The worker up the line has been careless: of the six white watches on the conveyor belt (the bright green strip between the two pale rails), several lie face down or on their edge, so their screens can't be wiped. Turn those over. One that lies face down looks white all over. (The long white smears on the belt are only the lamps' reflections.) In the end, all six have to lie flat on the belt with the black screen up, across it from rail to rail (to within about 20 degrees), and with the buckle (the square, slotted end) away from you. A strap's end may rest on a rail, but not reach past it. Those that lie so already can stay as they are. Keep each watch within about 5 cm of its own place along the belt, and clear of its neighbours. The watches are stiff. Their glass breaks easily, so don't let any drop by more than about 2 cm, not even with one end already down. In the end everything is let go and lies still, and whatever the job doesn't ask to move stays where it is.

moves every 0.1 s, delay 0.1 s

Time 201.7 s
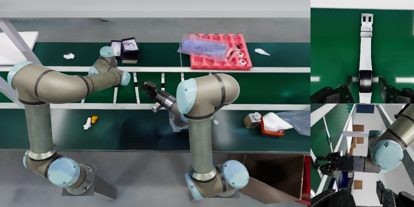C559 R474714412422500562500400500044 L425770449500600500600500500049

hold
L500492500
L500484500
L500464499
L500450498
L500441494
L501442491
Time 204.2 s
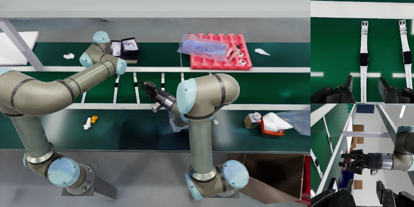C559 R474714412422500562500400500044 L425741444500600500600500500049

done
